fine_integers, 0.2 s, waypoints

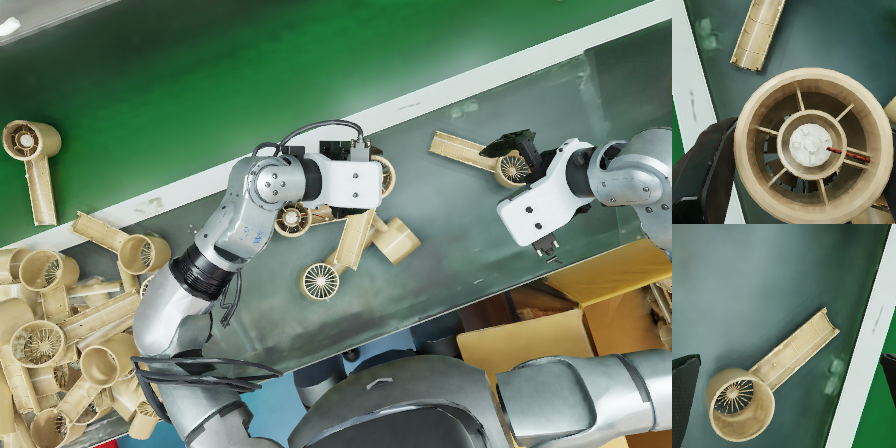R 201 -220 162, 14 36 -92, 94 26 24, 80. L 259 -79 116, -17 -75 -63, -92 35 -17, 56. Camera 222 -10 699, -1 0 -100, -33 -94 0
20069,-22011,16166,-17661,-24102,-5803,7959,25904,-7885,11641,12769,-20275,8010,5631

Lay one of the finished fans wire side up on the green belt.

20223,-20832,16921,-18909,-21621,-6807,7994,25905,-7837,11655,12784,-20273,8005,3724
